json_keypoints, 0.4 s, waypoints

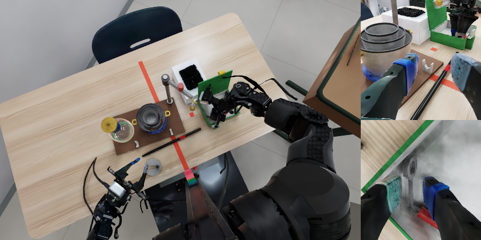R 245 -190 29, -3 36 -93, 68 -68 -28, 18. L 176 130 144, 50 -86 5, -87 -50 1, 32. Camera 144 1 770, 18 -8 -98, -41 -91 0
{"right": {"points": [247.8, -233.9, 140.5, 231.9, -177.4, 34.1, 257.7, -203.2, 23.3]}, "left": {"points": [116.1, 233.8, 137.6, 153.5, 117.1, 144.5, 198.7, 143.1, 143.7]}}

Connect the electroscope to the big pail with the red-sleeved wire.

{"right": {"points": [248.4, -231.7, 132.7, 231.2, -175.1, 26.5, 257.3, -200.6, 15.5]}, "left": {"points": [116.2, 233.9, 137.4, 153.6, 117.2, 144.3, 198.5, 143.0, 143.6]}}
